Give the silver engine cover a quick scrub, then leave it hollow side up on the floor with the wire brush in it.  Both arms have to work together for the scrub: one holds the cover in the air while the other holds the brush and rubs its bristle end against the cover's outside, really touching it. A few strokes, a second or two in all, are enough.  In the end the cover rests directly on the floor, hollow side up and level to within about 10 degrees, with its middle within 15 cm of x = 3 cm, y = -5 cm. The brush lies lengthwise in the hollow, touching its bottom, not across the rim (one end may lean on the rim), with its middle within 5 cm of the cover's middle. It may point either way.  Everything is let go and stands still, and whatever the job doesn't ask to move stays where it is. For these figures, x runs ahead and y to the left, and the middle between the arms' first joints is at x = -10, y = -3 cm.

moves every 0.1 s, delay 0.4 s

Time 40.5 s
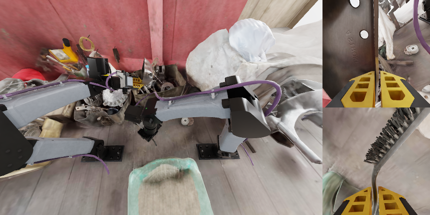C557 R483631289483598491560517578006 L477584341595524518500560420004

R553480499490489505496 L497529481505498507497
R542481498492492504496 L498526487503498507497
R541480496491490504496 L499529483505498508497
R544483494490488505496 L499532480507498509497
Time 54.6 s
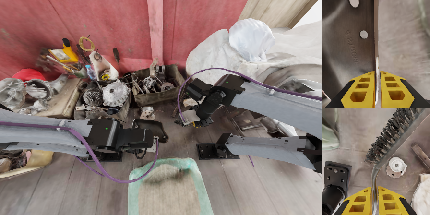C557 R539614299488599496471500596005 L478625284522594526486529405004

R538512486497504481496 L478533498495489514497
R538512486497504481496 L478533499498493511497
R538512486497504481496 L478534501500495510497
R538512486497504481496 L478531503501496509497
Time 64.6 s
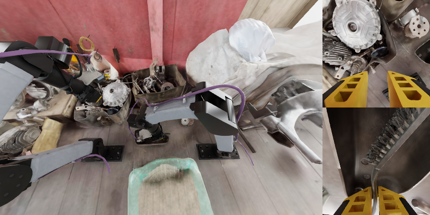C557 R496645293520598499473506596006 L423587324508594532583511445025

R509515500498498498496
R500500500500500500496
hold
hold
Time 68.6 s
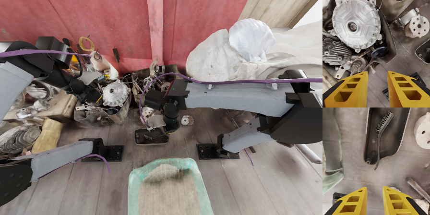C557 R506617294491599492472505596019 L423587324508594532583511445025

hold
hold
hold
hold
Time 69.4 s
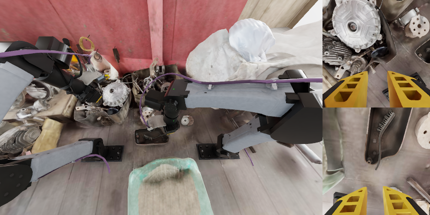C557 R506617293491599491472506596019 L423587324508594532583511445025

hold
hold
hold
hold
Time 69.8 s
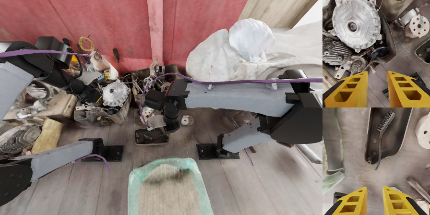C557 R506617293491599491472506596019 L423587324508594532583511445025

done
